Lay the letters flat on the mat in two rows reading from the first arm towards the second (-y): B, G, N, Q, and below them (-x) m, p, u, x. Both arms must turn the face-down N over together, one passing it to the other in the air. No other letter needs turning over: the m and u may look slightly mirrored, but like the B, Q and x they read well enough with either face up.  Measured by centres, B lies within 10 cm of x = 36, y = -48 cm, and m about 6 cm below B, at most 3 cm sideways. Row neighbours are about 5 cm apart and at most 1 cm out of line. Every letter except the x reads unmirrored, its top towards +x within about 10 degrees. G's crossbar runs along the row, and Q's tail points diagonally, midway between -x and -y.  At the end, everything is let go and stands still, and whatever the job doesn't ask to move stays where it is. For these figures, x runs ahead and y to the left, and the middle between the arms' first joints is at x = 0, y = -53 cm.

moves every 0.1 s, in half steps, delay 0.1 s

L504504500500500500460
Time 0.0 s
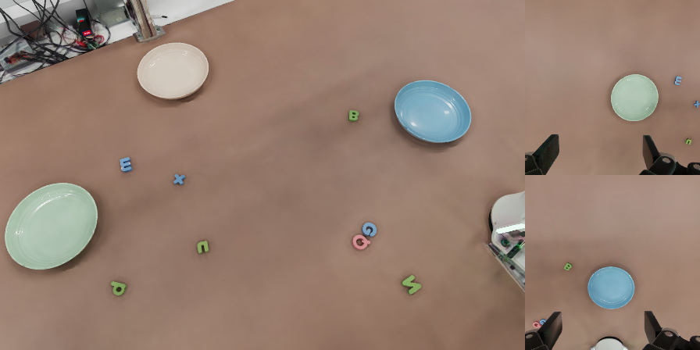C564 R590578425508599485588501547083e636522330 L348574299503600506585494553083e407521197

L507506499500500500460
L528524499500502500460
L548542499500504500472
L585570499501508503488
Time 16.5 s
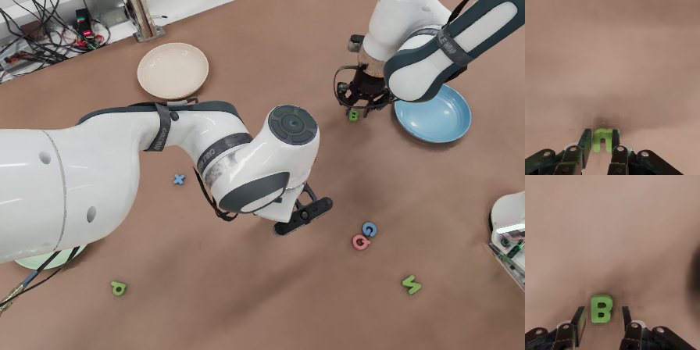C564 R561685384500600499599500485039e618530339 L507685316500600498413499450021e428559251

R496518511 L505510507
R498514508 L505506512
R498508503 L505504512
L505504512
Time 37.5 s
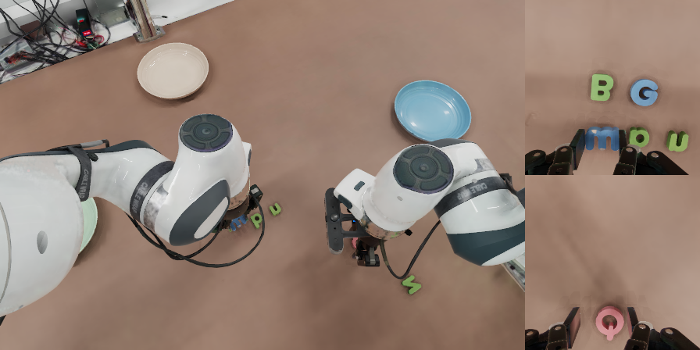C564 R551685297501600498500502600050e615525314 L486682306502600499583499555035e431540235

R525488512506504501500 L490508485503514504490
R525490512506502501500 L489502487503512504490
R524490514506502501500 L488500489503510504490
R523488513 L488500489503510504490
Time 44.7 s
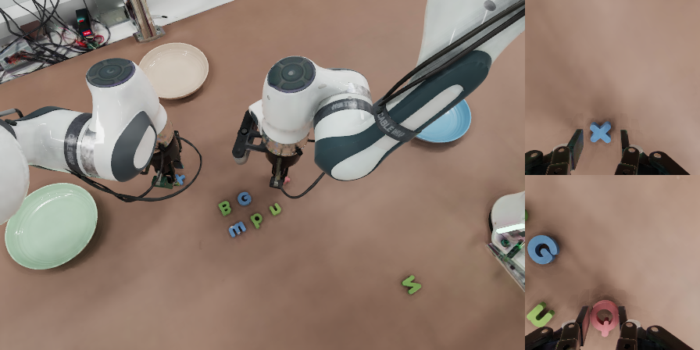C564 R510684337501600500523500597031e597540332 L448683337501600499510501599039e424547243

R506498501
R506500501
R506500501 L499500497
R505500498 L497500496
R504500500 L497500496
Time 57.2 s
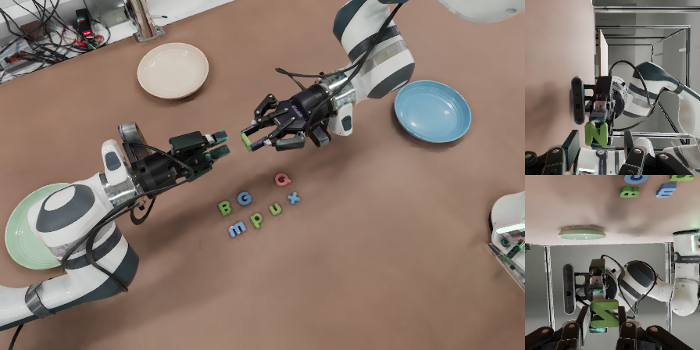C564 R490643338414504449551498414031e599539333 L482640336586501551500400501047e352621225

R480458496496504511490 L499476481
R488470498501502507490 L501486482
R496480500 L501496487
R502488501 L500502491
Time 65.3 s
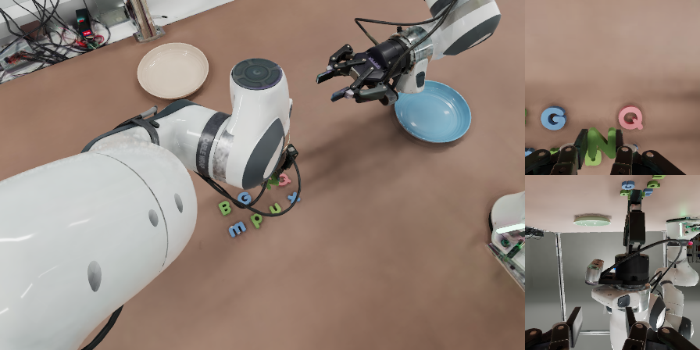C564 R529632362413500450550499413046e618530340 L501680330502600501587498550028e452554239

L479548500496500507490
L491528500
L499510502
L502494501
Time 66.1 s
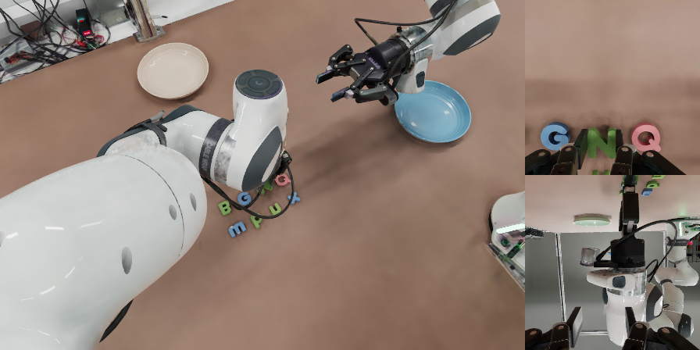C564 R529632361413500450550499413046e618530340 L500685331500600500587500550028e453557241

L498494492
L498496492
L498496492
L498498492
L498500492
L498502492
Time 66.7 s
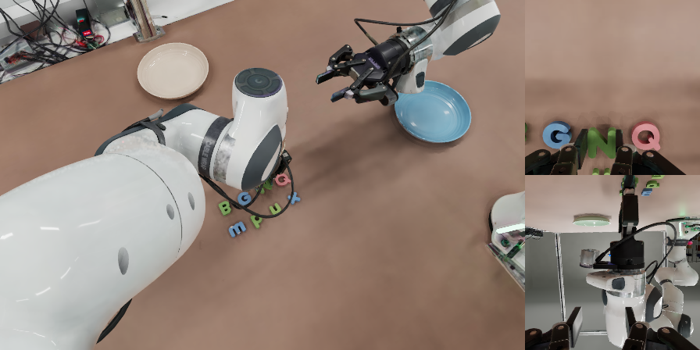C564 R529632361413500450550499413046e618530340 L500684330500600499587501550028e453557240

L498502495
hold
hold
hold
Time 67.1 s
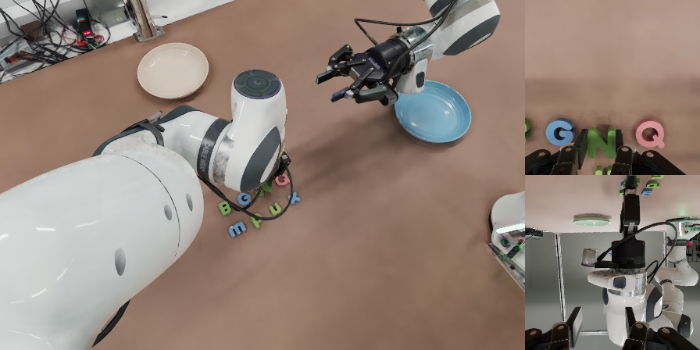C564 R529632361413500450550499413046e618530340 L499684329500600499587501550028e453556240

L503500504
L503500504
L501506503
L500512504
L500516504
L500518504
L502518505
L502516508
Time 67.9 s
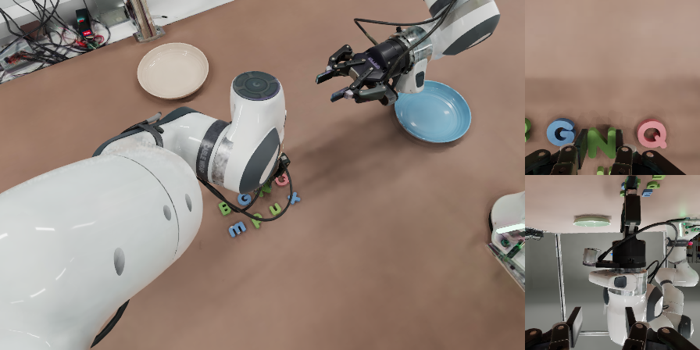C564 R529632362413500450550499413046e618530340 L499685329500600499587501550028e453556240

L502514508
L504514509
L504514509
L504514509
L502514508
L502512508
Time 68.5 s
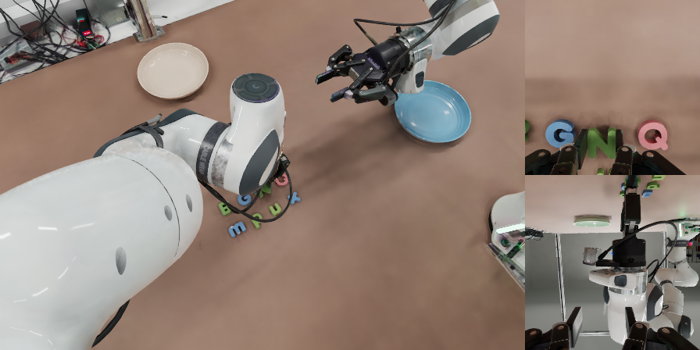C564 R529632362413500450550499413046e617530340 L499686329500600499587500550028e453556240

L503506506
L503502506
L505498507
L505496507
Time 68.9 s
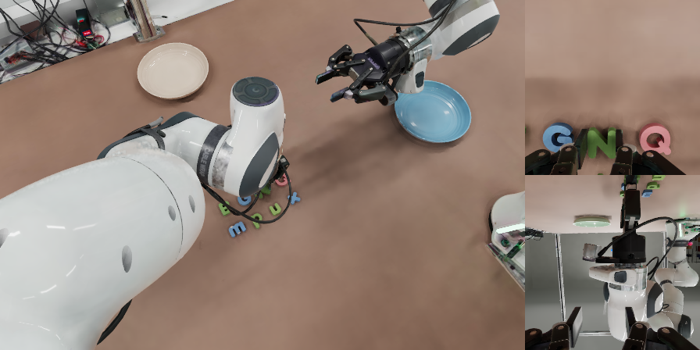C564 R529632362413500450550499413046e617530340 L499687330500600500587500550028e453557241

L504498505500500500514
L502500501500500500508
L498494499500500500508
L499488497
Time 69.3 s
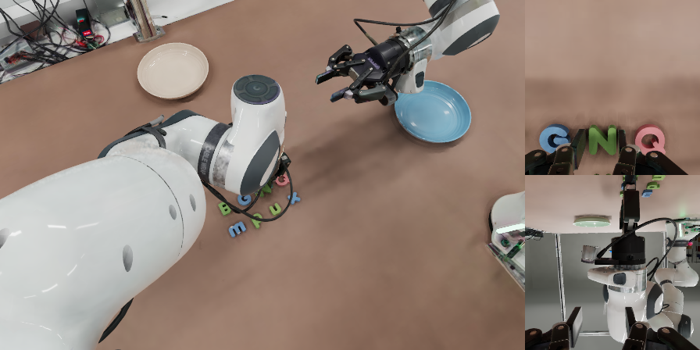C564 R529632362413500450550499413046e617530340 L500687330500600500587500550037e453557241

L499474497
L498460495
L495438481
L489416466
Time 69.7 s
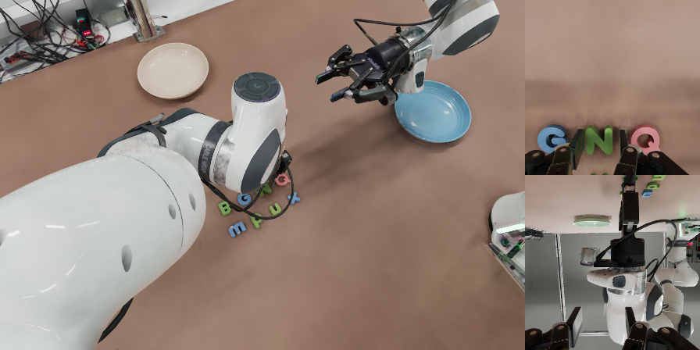C564 R529632362413500450550499413046e617530340 L500685332501600501587498550036e453556240

L483392440
L477376414
L471370390495500504500
L468370377495498504500
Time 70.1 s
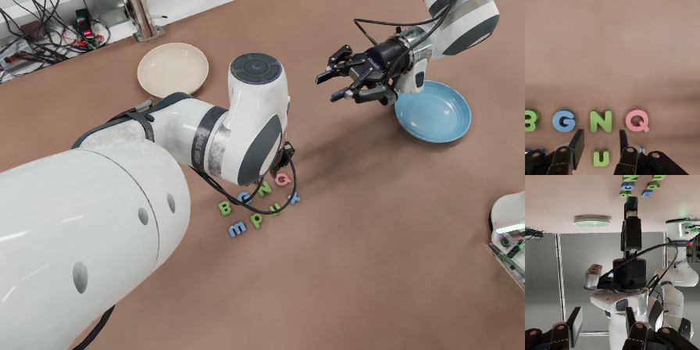C564 R529632362413500450550499413046e617530340 L501670328501600502587498549036e450548234

L467388381495498504500
L466406392
L470438415
L472464434
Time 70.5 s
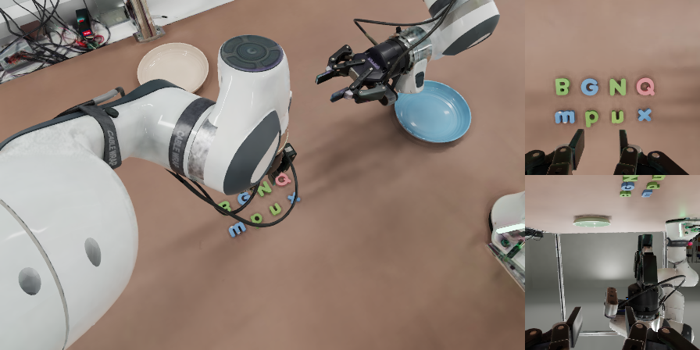C564 R529632362413500450550499413046e617530340 L499655317501600501587499549036e445537225

L477484451
L483496461
L484498466
L487496470
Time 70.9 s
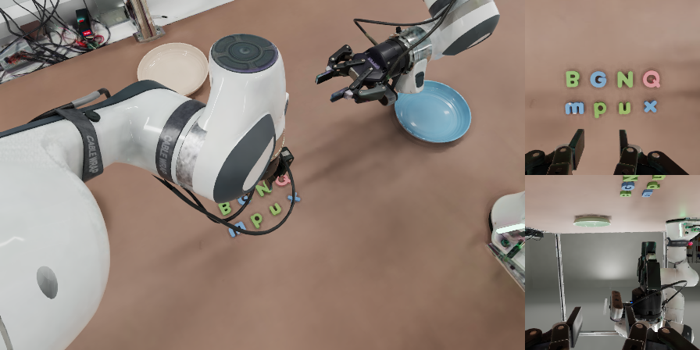C564 R529632362413500450550499413046e617530340 L497654315501600500587499549036e443534222

L489494471
L489494471
L489492474
L490492481
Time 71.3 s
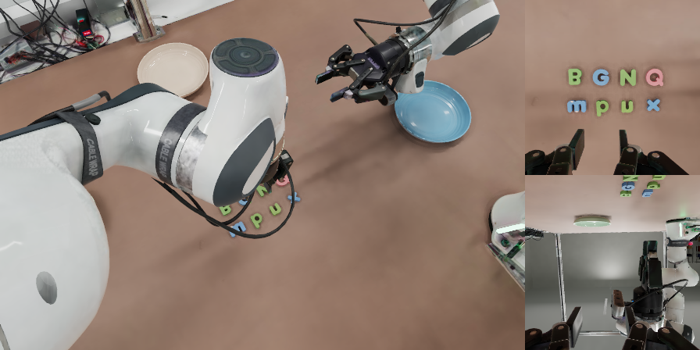C564 R529632362413500450550499413046e617530340 L497654312500600500587500549036e443533221

L491492488
L493496496
hold
L501502503
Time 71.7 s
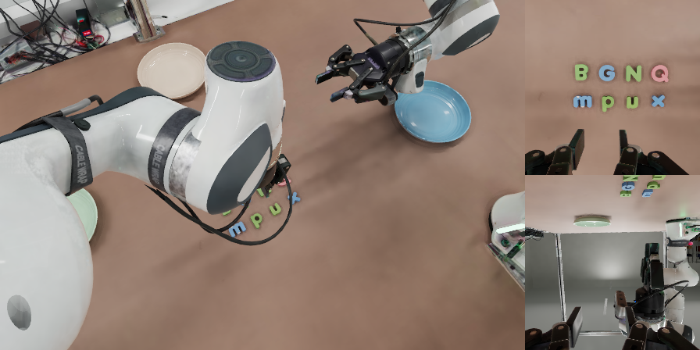C564 R529632362413500450550499413046e617530340 L496652310500600500587500550036e442532219

L503504504
L504504505
L503504504
L502504505
L502504505
L502504505
L502504505
L502504505
L502502505
L503502506
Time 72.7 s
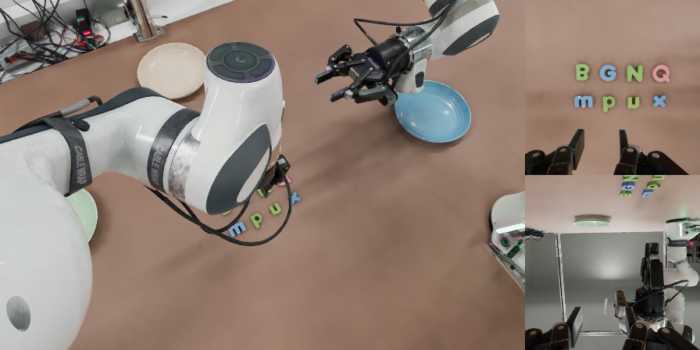C564 R529632362413500450550499413046e617530340 L496653310499600499587501550036e442532219

L503500506
L503498506
L503498506
L503498504
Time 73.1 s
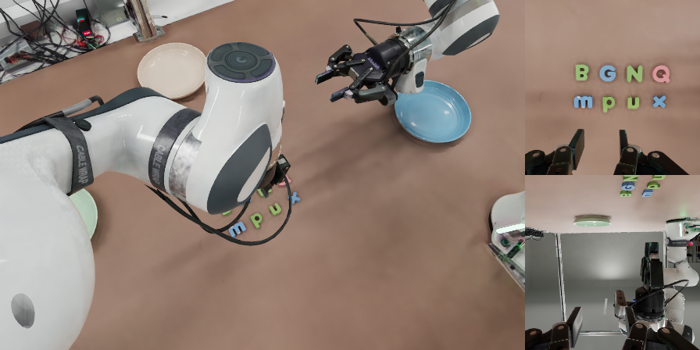C564 R529632362413500450550499413046e617530340 L496653311500600500587501550036e442532219

hold
hold
hold
hold
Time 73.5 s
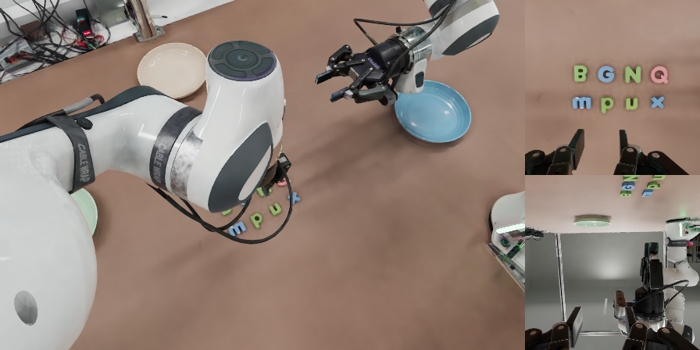C564 R529632362413500450550499413046e617530340 L496653311500600500587500550036e442532220

hold
hold
hold
hold
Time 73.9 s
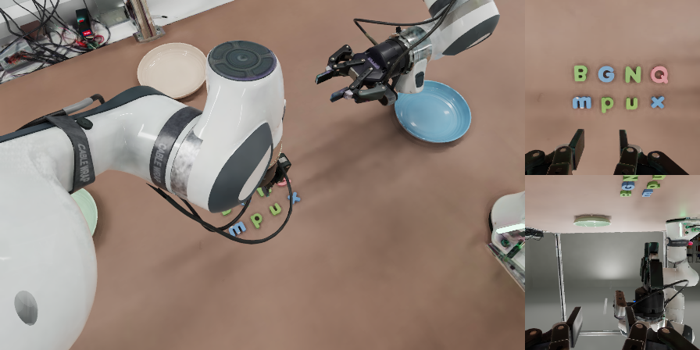C564 R529632362413500450550499413046e617530340 L496653311500600500587501550036e442532220

hold
hold
hold
hold
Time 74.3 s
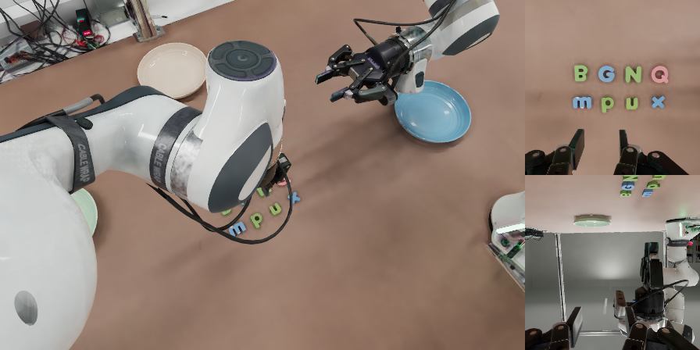C564 R529632362413500450550499413046e617530340 L496653311500600500587501550036e442532220

hold
hold
hold
hold
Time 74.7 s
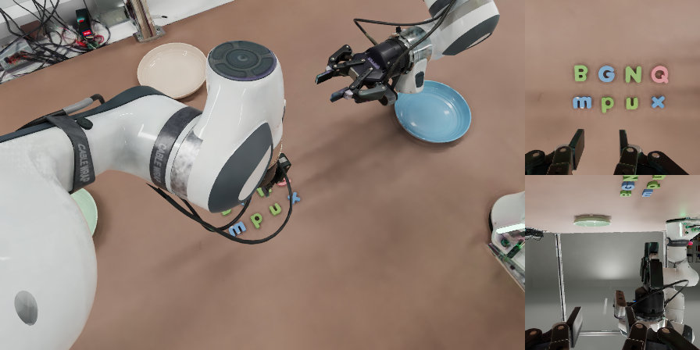C564 R529632362413500450550499413046e617530340 L496653311500600500587501550036e442532220

done
